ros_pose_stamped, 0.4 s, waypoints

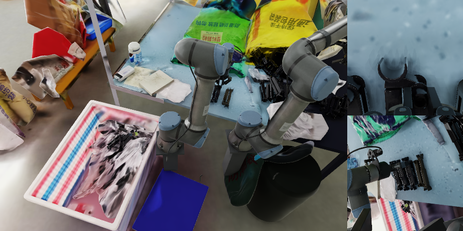R 206 -592 1213, 38 64 -66, -44 -51 -74, 88. L 410 -138 805, -1 0 -100, -33 -94 0, 16. Camera -750 211 1968, 62 -2 -79, -3 -100 0
right_pose: {position: {x: 0.2062, y: -0.5918, z: 1.2128}, orientation: {x: -0.863, y: 0.294, z: -0.086, w: 0.400}}
right_gripper: {position: 0.0876}
left_pose: {position: {x: 0.4098, y: -0.1381, z: 0.8055}, orientation: {x: 0.986, y: -0.167, z: -0.003, w: 0.000}}
left_gripper: {position: 0.0163}

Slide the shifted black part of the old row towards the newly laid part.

right_pose: {position: {x: 0.2062, y: -0.5915, z: 1.2129}, orientation: {x: -0.863, y: 0.294, z: -0.086, w: 0.401}}
left_pose: {position: {x: 0.4090, y: -0.1413, z: 0.8055}, orientation: {x: 0.985, y: -0.172, z: -0.003, w: 0.000}}
left_gripper: {position: 0.0002}
